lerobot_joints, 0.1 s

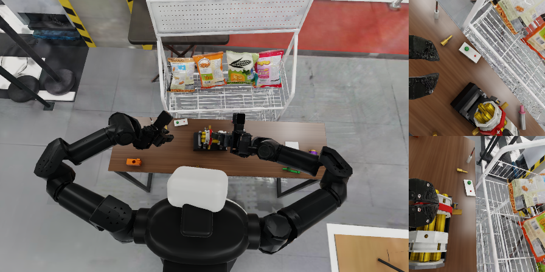R joints 103 -121 -82 -123 -127 9 -35, 444 -40 170, 45 52 -73, 22 -86 -47, 0. L joints -78 66 -79 -124 110 59 37, 426 175 188, 40 -23 -89, -66 -74 -10, 20. Camera 4 -26 1327, 35 2 -94, 5 -100 -1
{"right_j1.pos": 103.0, "right_j2.pos": -121.5, "right_j3.pos": -82.5, "right_j4.pos": -122.6, "right_j5.pos": -126.7, "right_j6.pos": 9.2, "right_j7.pos": -35.3, "right_grip.pos": 0, "left_j1.pos": -78.2, "left_j2.pos": 65.9, "left_j3.pos": -79.3, "left_j4.pos": -123.6, "left_j5.pos": 110.1, "left_j6.pos": 58.6, "left_j7.pos": 36.7, "left_grip.pos": 20}

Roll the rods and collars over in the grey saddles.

{"right_j1.pos": 103.7, "right_j2.pos": -120.9, "right_j3.pos": -82.0, "right_j4.pos": -124.0, "right_j5.pos": -126.2, "right_j6.pos": 8.7, "right_j7.pos": -35.7, "right_grip.pos": 0, "left_j1.pos": -78.2, "left_j2.pos": 65.9, "left_j3.pos": -79.3, "left_j4.pos": -123.6, "left_j5.pos": 110.1, "left_j6.pos": 58.6, "left_j7.pos": 36.7, "left_grip.pos": 20}
